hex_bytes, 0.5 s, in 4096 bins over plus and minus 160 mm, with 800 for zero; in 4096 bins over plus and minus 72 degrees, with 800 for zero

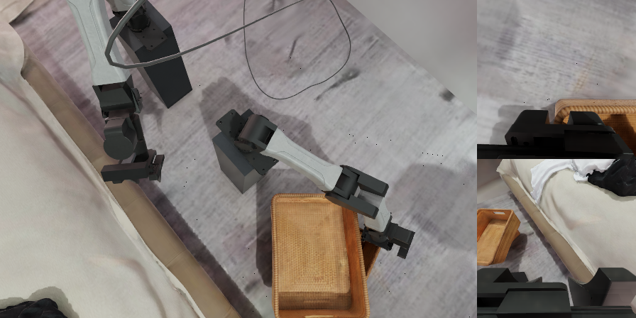R -239 791 128, 6 70 -71, -100 0 -9, 55. L 481 1173 -29, 35 89 -28, -49 -8 -87, 7. Camera 1252, 0 97 22, 100 0 0

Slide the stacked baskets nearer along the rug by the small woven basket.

78168595A83A7F57CA44669A81A7288128067E4FFF
